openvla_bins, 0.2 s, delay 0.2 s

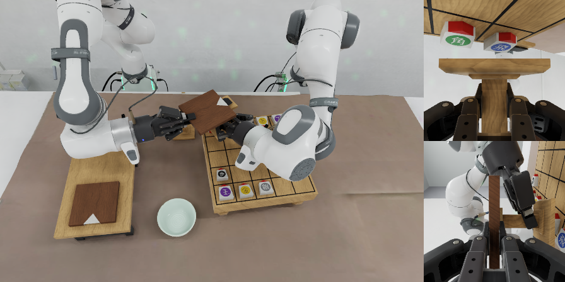R -60 -65 793, 96 -23 17, -1 58 82, 13. L 30 -72 884, -53 -41 74, -83 45 -34, 27. Camera 873, 2 -59 -81

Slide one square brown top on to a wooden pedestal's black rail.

128 128 128 127 128 128 94 128 128 128 128 128 128 1
